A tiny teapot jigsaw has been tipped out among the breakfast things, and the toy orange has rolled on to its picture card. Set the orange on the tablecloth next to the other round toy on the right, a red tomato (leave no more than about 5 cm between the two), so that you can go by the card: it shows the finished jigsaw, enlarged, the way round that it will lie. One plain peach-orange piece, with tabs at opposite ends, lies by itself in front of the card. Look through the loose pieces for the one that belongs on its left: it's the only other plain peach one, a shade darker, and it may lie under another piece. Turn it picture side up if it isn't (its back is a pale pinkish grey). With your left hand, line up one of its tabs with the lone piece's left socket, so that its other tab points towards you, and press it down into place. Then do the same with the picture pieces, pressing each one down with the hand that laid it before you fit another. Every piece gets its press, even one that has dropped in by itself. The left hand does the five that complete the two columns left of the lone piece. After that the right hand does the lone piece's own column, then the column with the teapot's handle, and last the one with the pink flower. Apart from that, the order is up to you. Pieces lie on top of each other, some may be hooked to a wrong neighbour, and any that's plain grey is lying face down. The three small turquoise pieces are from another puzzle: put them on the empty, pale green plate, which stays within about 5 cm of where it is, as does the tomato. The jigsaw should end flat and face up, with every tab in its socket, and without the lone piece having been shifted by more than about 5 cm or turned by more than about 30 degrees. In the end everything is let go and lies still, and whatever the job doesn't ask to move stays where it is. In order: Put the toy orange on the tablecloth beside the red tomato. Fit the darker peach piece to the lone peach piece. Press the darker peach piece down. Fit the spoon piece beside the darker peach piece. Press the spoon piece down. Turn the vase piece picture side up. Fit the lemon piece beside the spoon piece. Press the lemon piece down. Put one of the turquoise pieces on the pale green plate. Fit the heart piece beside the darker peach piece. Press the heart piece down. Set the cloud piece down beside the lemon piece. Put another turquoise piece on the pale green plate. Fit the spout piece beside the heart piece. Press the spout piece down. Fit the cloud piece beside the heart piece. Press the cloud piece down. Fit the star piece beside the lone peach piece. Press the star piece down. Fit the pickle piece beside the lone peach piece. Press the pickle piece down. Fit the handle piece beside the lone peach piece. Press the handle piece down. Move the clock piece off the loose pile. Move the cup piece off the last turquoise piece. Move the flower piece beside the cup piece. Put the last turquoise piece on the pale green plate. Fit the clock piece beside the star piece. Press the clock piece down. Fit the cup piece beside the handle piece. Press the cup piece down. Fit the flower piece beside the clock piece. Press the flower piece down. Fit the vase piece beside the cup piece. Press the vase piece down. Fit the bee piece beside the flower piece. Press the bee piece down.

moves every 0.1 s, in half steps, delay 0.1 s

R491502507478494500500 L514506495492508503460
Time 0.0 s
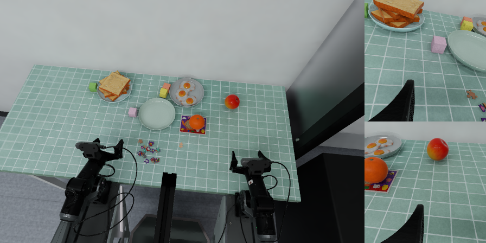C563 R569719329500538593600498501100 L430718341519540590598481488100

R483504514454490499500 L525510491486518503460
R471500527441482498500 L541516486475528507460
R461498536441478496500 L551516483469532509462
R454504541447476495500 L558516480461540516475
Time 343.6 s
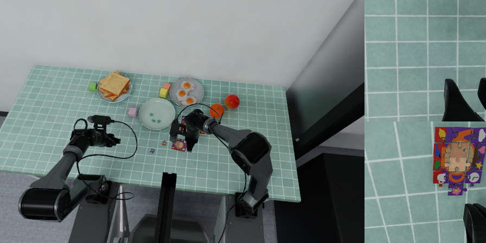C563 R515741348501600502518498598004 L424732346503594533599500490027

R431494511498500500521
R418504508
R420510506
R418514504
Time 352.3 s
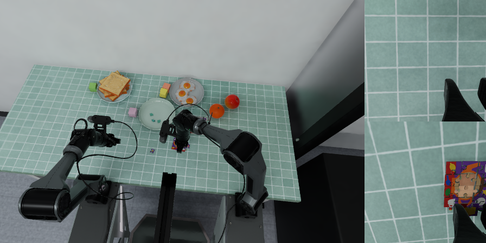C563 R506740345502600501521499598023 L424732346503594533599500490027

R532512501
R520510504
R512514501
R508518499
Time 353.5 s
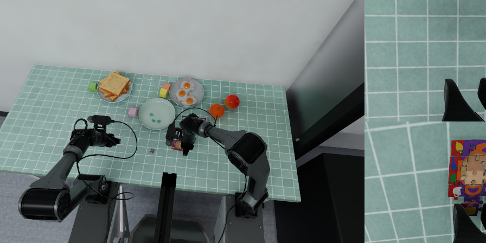C563 R511744344501600501521498598023 L424732346503594533599500490027

R502506500
R502504500
hold
hold
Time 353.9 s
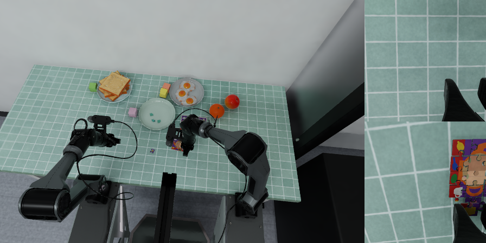C563 R512744344501600502521498598023 L424732346503594533599500490027

hold
R500506496
R501512492
R501512492
R501512492
R499512494
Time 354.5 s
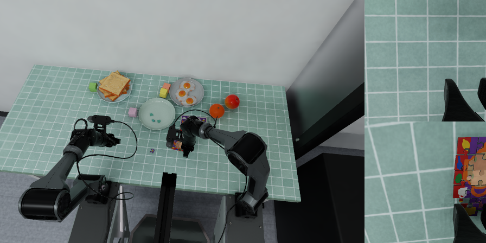C563 R512746343501600502520498598023 L424732346503594533599500490027

R499512492
R499512492
R501510494
R500508498
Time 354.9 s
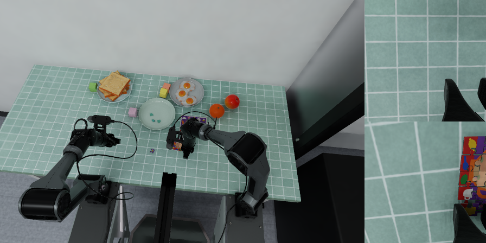C563 R512747342501600502520498598023 L424732346503594533599500490027

R500506498
R500504498
R500504498
R500504498
R502504500
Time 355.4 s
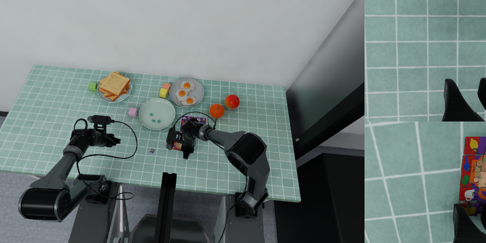C563 R512747342500600502520498598023 L424732346503594533599500490027

hold
hold
hold
hold
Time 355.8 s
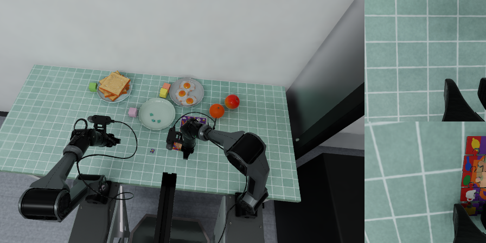C563 R512748341501600502520498598023 L424732346503594533599500490027

hold
R500500500500500500505
R500500500500500500505
hold
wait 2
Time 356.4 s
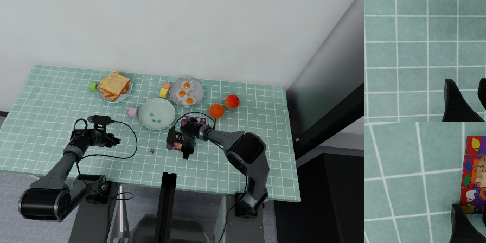C563 R512748341501600502520498598027 L424732346503594533599500490027

hold
R500494500
R500490500
R502486496
R501482492
R501482494
R501484494
R502488496
R502490496
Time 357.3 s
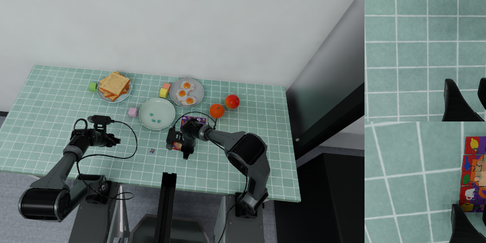C563 R512747341501600502520498598027 L424732346503594533599500490027

R502490496
R502492496
R500494498
hold
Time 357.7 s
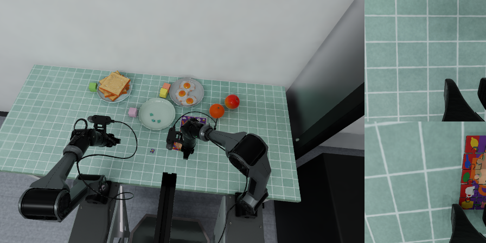C563 R512746341501600502520498598027 L424732346503594533599500490027

hold
hold
hold
R500504500500500500473
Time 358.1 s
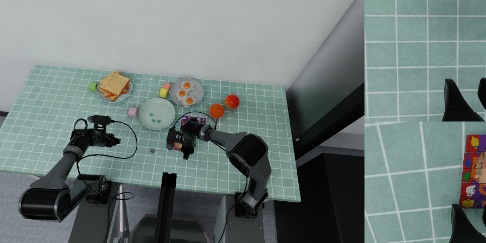C563 R512746341501600502520498598027 L424732346503594533599500490027

R498510500500500500473
R498514500500500500485
R500516500
R502520500
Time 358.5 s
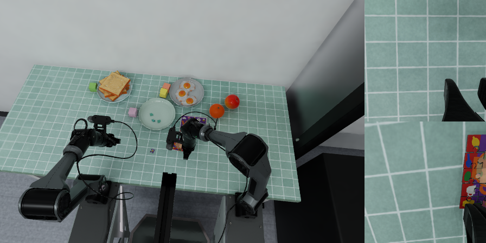C563 R512746340501600502520498598000 L424732346503594533599500490027

R500522502
R500526502
R500528500
R500530500
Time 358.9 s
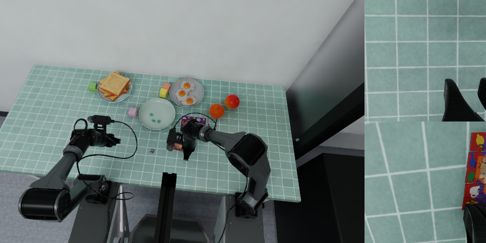C563 R512748340501600502520498598000 L424732346503594533599500490027

R500524500
R500520502
R500518502
R500518502
R500518502
R500518502
R500518502
R500518500
R500518500
R500518502
R500518502
R500518500
R500518500
R500518502
R500508500
R500498500
R500486500
R500476500
R509460511
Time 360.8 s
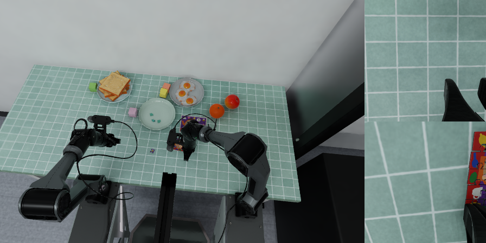C563 R513748340501600502520498598000 L424732346503594533599500490027

R514444523
R510452523
R508470517
R503484510
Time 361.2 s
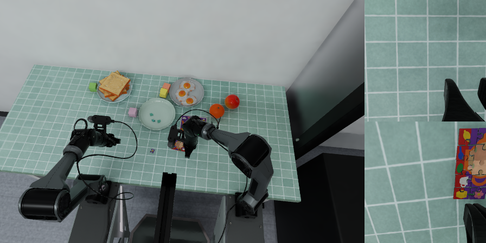C563 R514743342501600501521498598000 L424732346503594533599500490027

R501488506
R501488506
R501488508
R501490506
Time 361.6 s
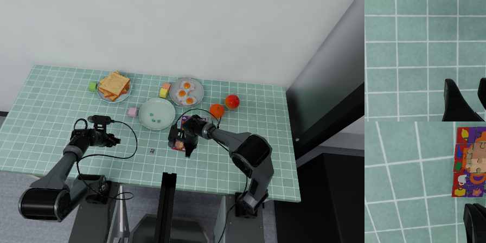C563 R514742342501600501520498598000 L424732346503594533599500490027

R500494504
hold
hold
hold
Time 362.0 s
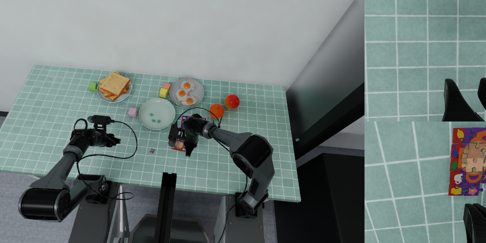C563 R514741342501600502520498598000 L424732346503594533599500490027

R476496500500504500525
R454494501500508500525
R430494499498512500517
R417504492496514498500
R419508490496514498500
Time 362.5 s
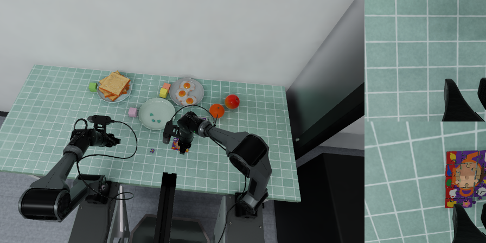C563 R507738344500600503524497597024 L424732346503594533599500490027

R417510490496516498500
R415512490496516498500
R411512491496516498500
R433514489496512498500
